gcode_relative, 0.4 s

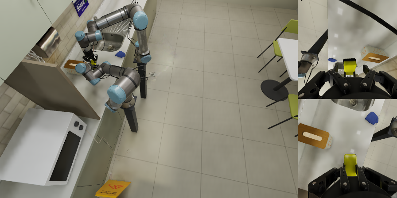R 369 83 249, -1 0 -100, -95 -32 1, 34. L 355 130 256, 23 -67 -71, 95 32 0, 88. Camera -353 928 1293, 10 -47 -87, -98 -21 0

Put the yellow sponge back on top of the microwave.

T1 G91 G1 X0.0 Y0.0 Z0.0 A0.0 B0.0 C0.0 S0.4
T2 G91 G1 X1.1 Y-2.8 Z-3.4
